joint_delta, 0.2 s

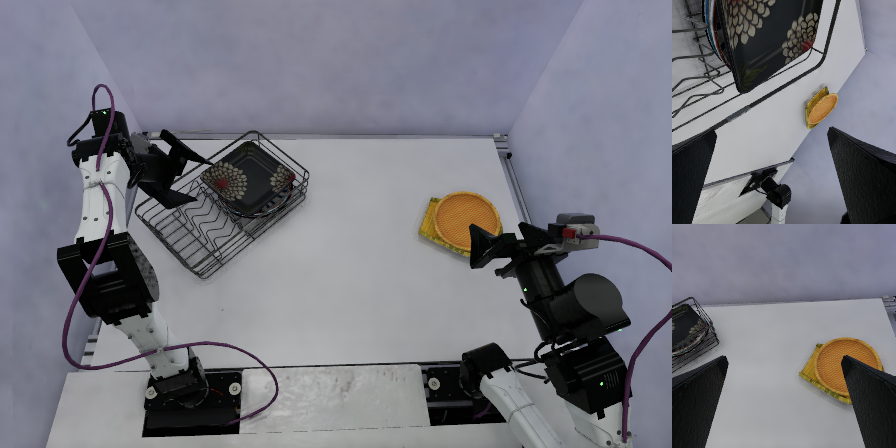R joints 17 21 56 -33 10 8, 186 -278 387, 99 12 3, 12 -98 -16, 92. L joints 16 106 100 -59 36 -40, 418 306 230, 50 -46 -74, 55 -49 68, 91. Camera -154 27 963, 52 -4 -85, -3 -100 2

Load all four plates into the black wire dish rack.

done
